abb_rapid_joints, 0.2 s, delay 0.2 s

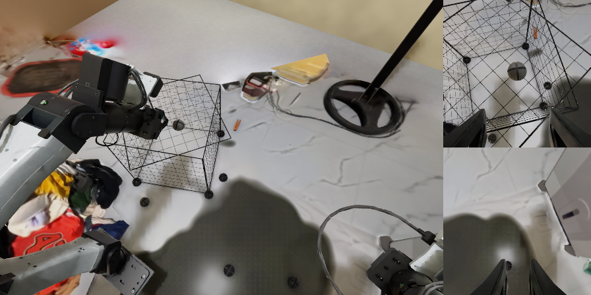R joints -12 72 66 -50 0 0, 317 -297 415, 55 -12 -83, -21 -98 0, 22. L joints 11 68 70 -51 0 0, 316 292 460, 64 12 -76, 18 -98 0, 54. Camera 113 -39 897, 44 29 -85, 55 -84 0
T_ROB_R: MoveAbsJ [-11.9,71.9,65.8,-49.7,0.4,0.3], vmax, fine, tool0;
T_ROB_R: g_MoveTo 21.5;
T_ROB_L: MoveAbsJ [10.7,67.9,69.9,-51.2,0.1,0.3], vmax, fine, tool0;
T_ROB_L: g_MoveTo 54.1;

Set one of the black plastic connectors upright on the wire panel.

T_ROB_R: g_MoveTo 22.4;
T_ROB_L: MoveAbsJ [10.8,67.9,70.1,-51.2,0.3,0.3], vmax, fine, tool0;
T_ROB_L: g_MoveTo 54.5;
